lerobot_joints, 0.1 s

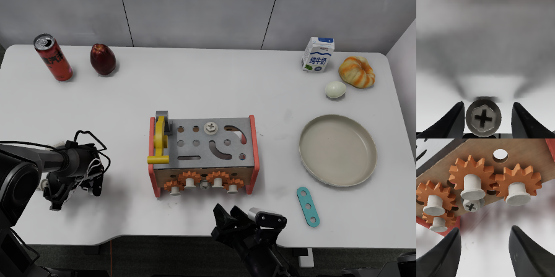R joints 95 92 -18 78 -53 17, 159 -62 116, 77 42 -48, 6 -80 -60, 39. L joints -18 108 -36 51 50 27, 227 373 21, -3 64 -77, -100 -4 1, 38. Camera -2 -5 851, 41 -1 -91, 3 -100 3
{"right_j1.pos": 94.6, "right_j2.pos": 91.6, "right_j3.pos": -18.4, "right_j4.pos": 78.3, "right_j5.pos": -53.4, "right_j6.pos": 17.4, "right_grip.pos": 39, "left_j1.pos": -17.7, "left_j2.pos": 108.3, "left_j3.pos": -36.5, "left_j4.pos": 51.0, "left_j5.pos": 50.3, "left_j6.pos": 26.7, "left_grip.pos": 38}

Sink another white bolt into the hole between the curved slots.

{"right_j1.pos": 94.6, "right_j2.pos": 91.6, "right_j3.pos": -18.4, "right_j4.pos": 78.3, "right_j5.pos": -53.4, "right_j6.pos": 17.4, "right_grip.pos": 38, "left_j1.pos": -17.6, "left_j2.pos": 108.2, "left_j3.pos": -37.2, "left_j4.pos": 51.0, "left_j5.pos": 50.4, "left_j6.pos": 26.2, "left_grip.pos": 38}
